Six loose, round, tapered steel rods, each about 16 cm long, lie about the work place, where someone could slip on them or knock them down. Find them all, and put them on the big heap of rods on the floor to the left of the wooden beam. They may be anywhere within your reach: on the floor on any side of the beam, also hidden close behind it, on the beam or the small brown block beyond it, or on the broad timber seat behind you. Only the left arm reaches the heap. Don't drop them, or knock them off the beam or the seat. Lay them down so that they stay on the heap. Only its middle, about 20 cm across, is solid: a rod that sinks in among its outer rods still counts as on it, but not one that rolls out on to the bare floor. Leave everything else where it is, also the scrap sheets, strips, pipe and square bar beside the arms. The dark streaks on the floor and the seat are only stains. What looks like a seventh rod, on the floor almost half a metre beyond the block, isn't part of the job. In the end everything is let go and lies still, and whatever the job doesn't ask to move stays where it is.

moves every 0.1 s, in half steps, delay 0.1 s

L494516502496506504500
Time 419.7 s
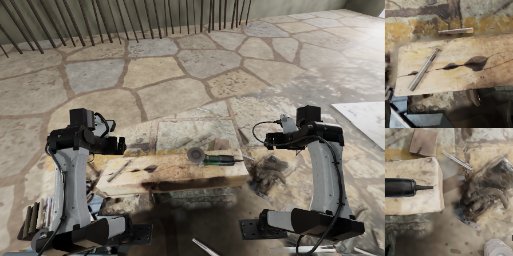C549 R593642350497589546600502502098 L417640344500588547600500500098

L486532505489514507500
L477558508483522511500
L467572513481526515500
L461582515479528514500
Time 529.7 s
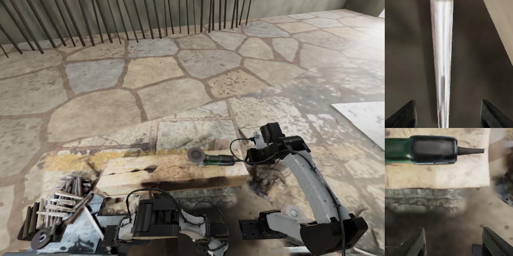C549 R569663340482594528598517506047 L518736264512597477449486415054

L504496500
L504496500
L504496500
L504496500
L506502500
L506508500
L506512500
L506518498
L504522498
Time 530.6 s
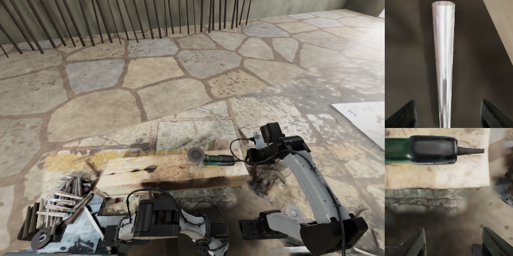C549 R569663340482594528598517506047 L519737264513597477449487415054

L502520498502500500500
L504520500
L504520500
L504522502
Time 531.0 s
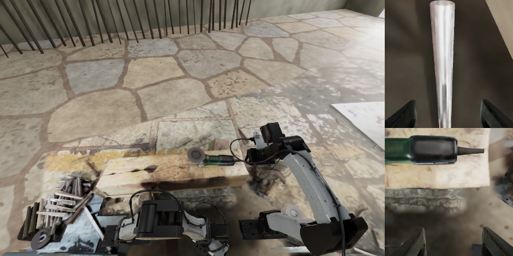C549 R569663340482594528598517506047 L519739264513596477448487416054

L502522502
L504522500
L504520500
L504522502
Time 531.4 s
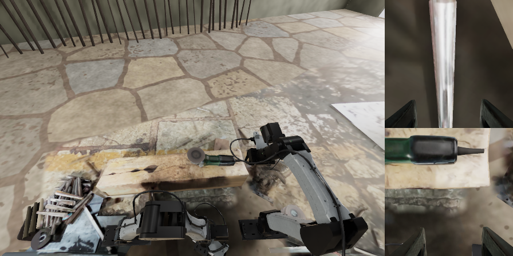C549 R569663340482594528598517506047 L519742263512597477448487416054

L502522502
L502520502
L502522502502498500495
L502522502502498500495
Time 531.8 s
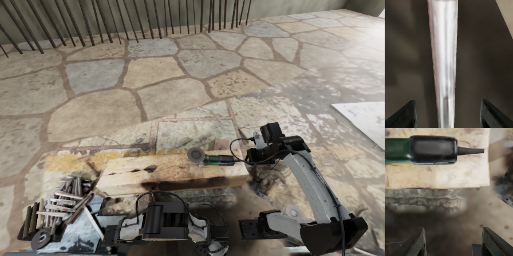C549 R569663340482594528598517506047 L519744263513596477447487416053

L502522502
L502522502502498500491
L502522502502498500491
L502522502502498500495
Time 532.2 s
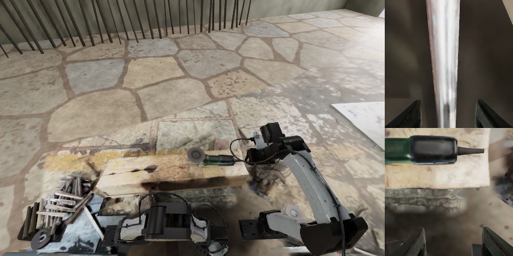C549 R569663340482594528598517506047 L519747263513596477447487416042

L498524504
L498524504
L496522504
L494522504
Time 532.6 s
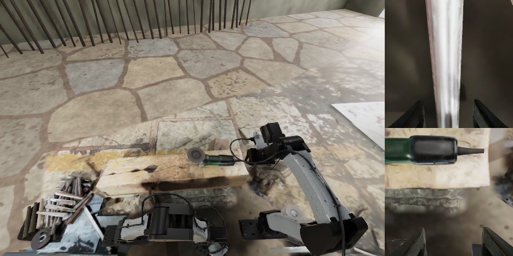C549 R569663340482594528598517506047 L520749263513596477447487416041

L500500500500500500500
hold
L500498500
hold
L500498500500500500460
L498500500500500500460
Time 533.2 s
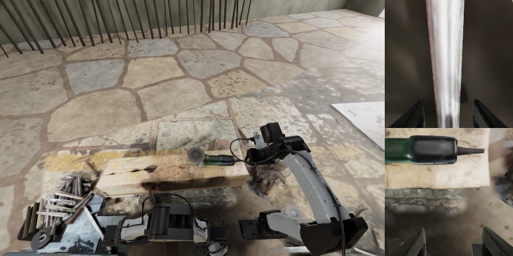C549 R569663340482594528598517506047 L520749263513596477447487416019

L498500500500500500481
L500500502500500500482
L500500500500500500482
L500500500500500500482
L498480504
L496460506
L489434515500488504490
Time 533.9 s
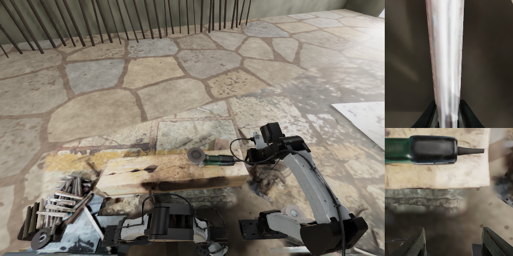C549 R569663340482594528598517506047 L519749263512597477447487416018

L484410527500476506490
L479400540500464506490
L470404552497456508490
L446412572499448514490
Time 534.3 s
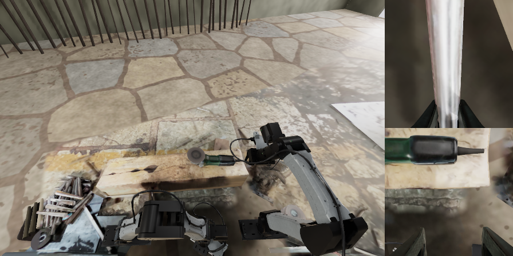C549 R569663340482594528598517506047 L517737266512597478456485412018

L425414584499444518490
L415412590499442518490
L411410589499442518490
L411414587499444516490
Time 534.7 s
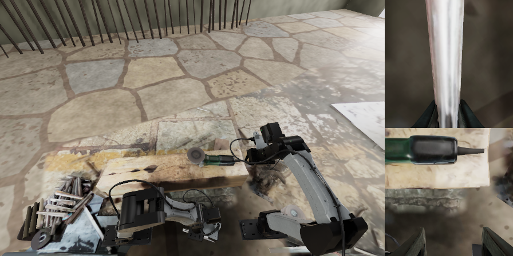C549 R569663340482594528598517506047 L506725280510597480483482403018

L407418585499446518490
L410430573499452516490
L413440561499456518490
L418446552499462516490
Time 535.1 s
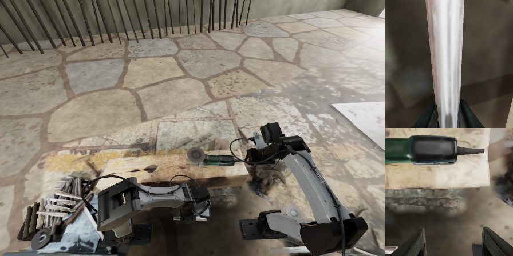C549 R569663340482594528598517506047 L496714294510598483509482402018

L420448548499462514490
L422446550501462512490
L426444552501462510490
L426444550501460510490
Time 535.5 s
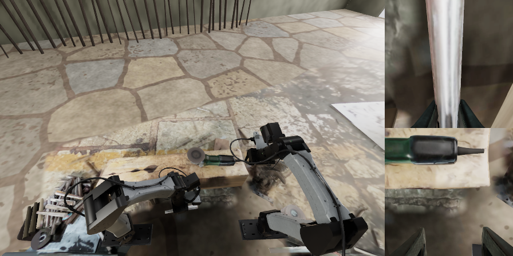C549 R569663340482594528598517506047 L485708302507598484527483405018

L428444553501460510490
L430442551503462510490
L426442550503462510490
L422444546503462510490
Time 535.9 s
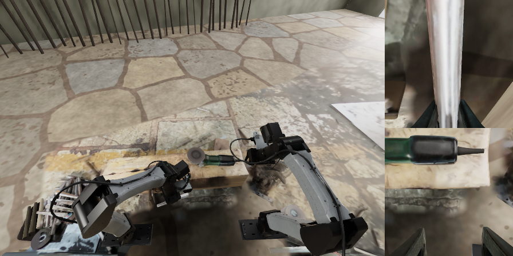C549 R569663340482594528598517506047 L476701311506599486546484413018

L416448544503460510490
L415450540503460510490
L419454534503462510490
L417456534503462510490
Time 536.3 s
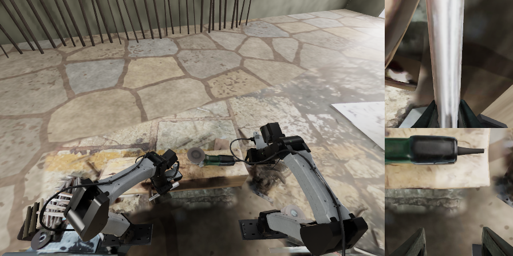C549 R569663340482594528598517506047 L464696319505599488564487424018

L415458532503462510490
L409462531503462510490
L408464527505462510490
L406466523505462510490
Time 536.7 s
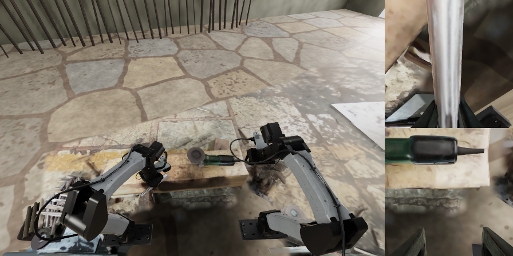C549 R569663340482594528598517506047 L451693325503599489579490440018

L404468521505462510490
L417470516503468510490
L415474513505468510490
L413476511503466510490
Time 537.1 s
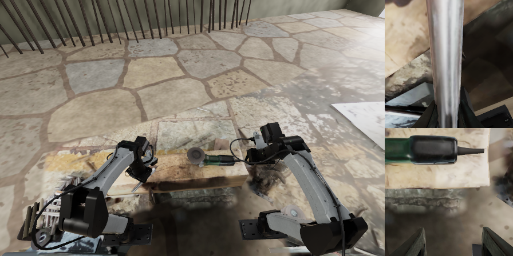C549 R569663340482594528598517506047 L439691329502600491590494456018

L413480511503466510490
L411480509503466512490
L409486509503466512490
L413490505501468512490
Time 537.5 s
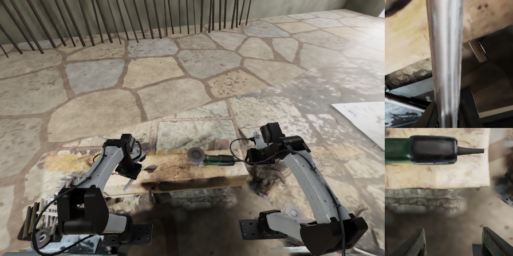C549 R569663340482594528598517506047 L426689332501600493597497475018

L409492505501466512490
L407494509503466512490
L407492511505466512490
L403494511507466513490
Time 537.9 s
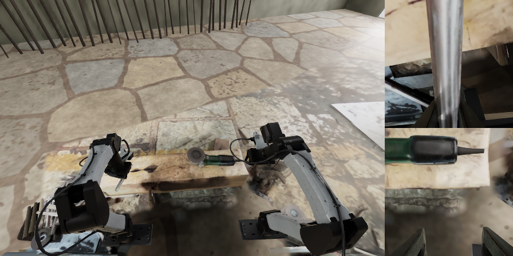C549 R569663340482594528598517506047 L413690332499600492600501494018

L401496508507466513490
L405496507507466513490
L403498505505466512490
L401498504507464515490
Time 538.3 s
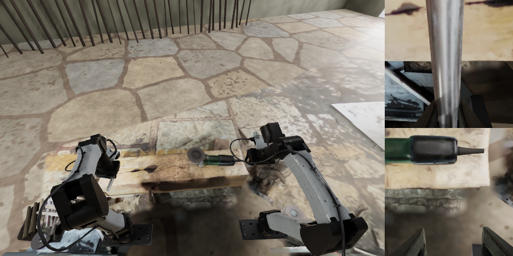C549 R569663340482594528598517506047 L399692333497600493599503511018

L400498502507464515490
L398500500507462515490
L396502500507460515490
L400502500507462515490
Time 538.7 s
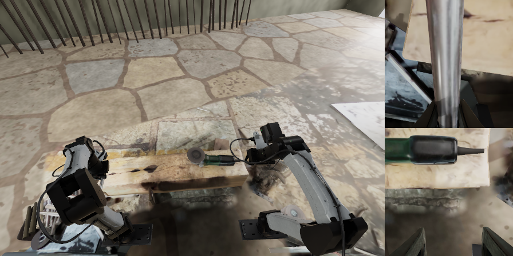C549 R569663340482594528598517506047 L386694332496600494596506529018

L398506498509460515490
L398506498509460515490
L400508498509460515490
L400510498509458515490
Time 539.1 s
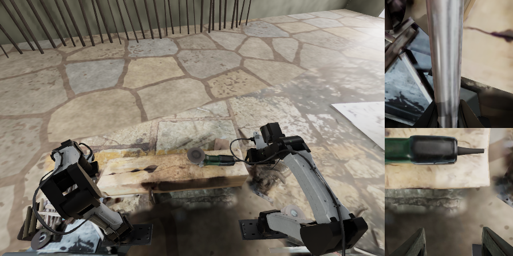C549 R569663340482594528598517506047 L373697331495600495589507546018

L398514500509456517490
L404512499509458517490
L402518498509458517490
L400520498509456517490
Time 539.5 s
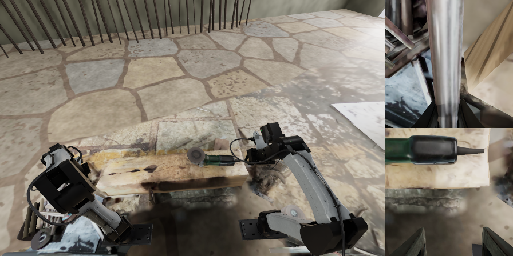C549 R569663340482594528598517506047 L361702331493600497579508561018

L404520499509458517490
L402526498511456517490
L402530498511454517490
L410526499511456517490
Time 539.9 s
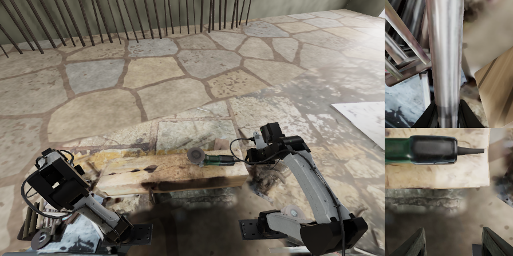C549 R569663340482594528598517506047 L350709331491600498566508575018

L410532501511454517490
L409536503513452517490
L413532503513456517490
L415540503513454517490
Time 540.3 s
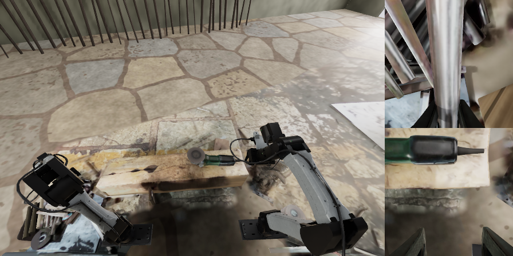C549 R569663340482594528598517506047 L340718331489599499550507586018

L418544502515452517490
L423538504513456517490
L431540505513456517490
L440534503513458515490
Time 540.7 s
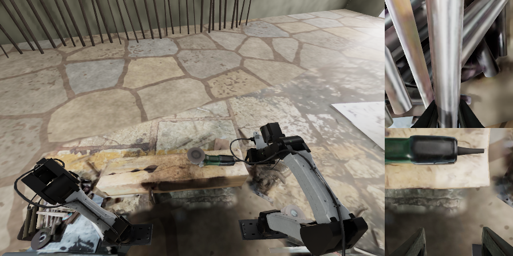C549 R569663340482594528598517506047 L334728331487599500534505594018

L444528504513460517490
L450524504511468515490
L456518503509476515490
L462514503507482513490
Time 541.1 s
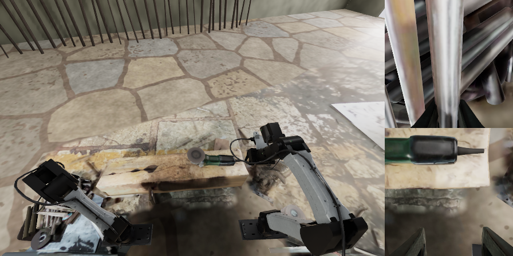C549 R569663340482594528598517506047 L331735332485599501522502598018

L466510501507484513490
L470506500505486512490
L472506498505488510490
L476508498503490508490
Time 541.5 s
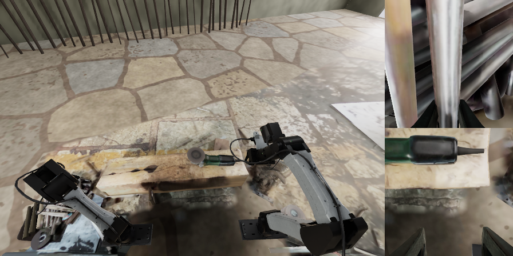C549 R569663340482594528598517506047 L329737333483598502518501598018

L480514496501492508490
L482514495502492506490
L482508495502492506490
L487508493500492504490
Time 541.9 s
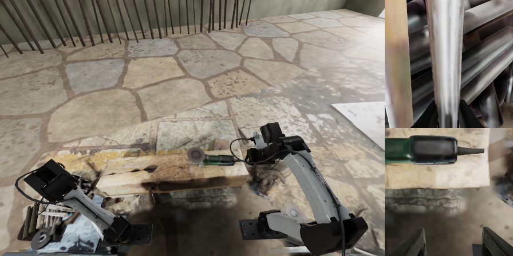C549 R569663340482594528598517506047 L328738333481598503518500598018

L489506491500494504490
L489506491500494504490
L491506491500494504490
L491506489500494504490
L491506489500494504490
L491506489500494504490
L491506489498494502490
L491506489498494502490
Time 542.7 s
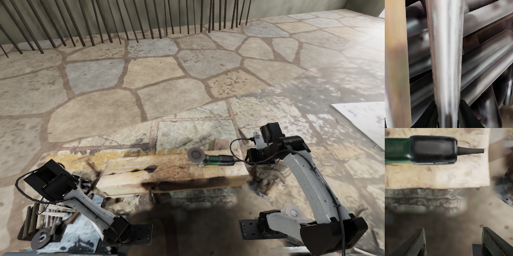C549 R569663340482594528598516506047 L328738334481598504517500598018

L493506489498494502490
L491506489498494502490
L491506489498494502490
L491506489498494502490
L493506489498494502490
L491506489498494502490
L493506489498494502490
L493504489498494502490
L493506489498494502490
L493506489498494502490
L493506489498494502490
L493506489498494502490
L493504489498494502490
L493504489498494502490
L495504490
L495504490
L498500496500498500514
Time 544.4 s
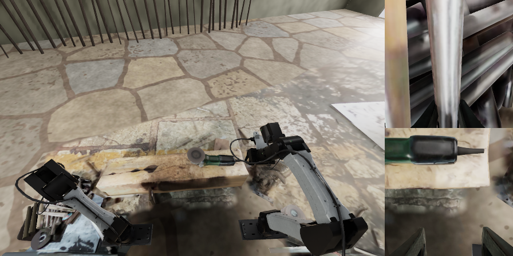C549 R569663340482594528598516506047 L328739334480598504517500599018

L502496502500500500508
L502496502500500500507
hold
L504476500
